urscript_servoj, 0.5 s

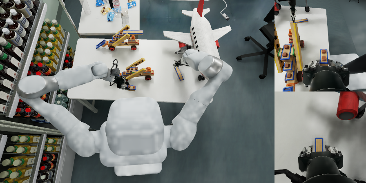R joints 57 57 -143 77 131 -27 -12, 577 -389 29, 25 6 -96, 23 -97 0, 47. L joints -58 -49 104 -110 -71 21 38, 372 18 144, -13 -53 -84, -99 10 9, 31. Camera -27 -25 1216, 32 -1 -95, -6 -100 -1
servoj([0.9981, 1.0018, -2.4896, 1.3516, 2.2862, -0.4634, -0.2045]) # right
rq_move(120) # right
servoj([-1.0093, -0.8553, 1.8163, -1.9258, -1.2316, 0.3584, 0.6697]) # left
rq_move(166) # left

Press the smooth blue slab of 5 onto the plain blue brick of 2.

servoj([0.9707, 1.0289, -2.5104, 1.3352, 2.3078, -0.4385, -0.2136]) # right
rq_move(246) # right
rq_move(255) # left
